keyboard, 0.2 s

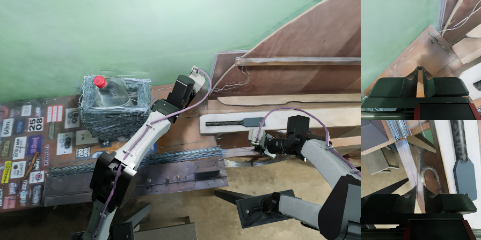R 299 801 133, -62 77 16, 23 -2 97, 19. L 8 757 341, 26 70 67, 82 21 -53, 11. Camera 814, 0 95 30, 100 0 0

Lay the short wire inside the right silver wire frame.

R> f2 L> d1 x11
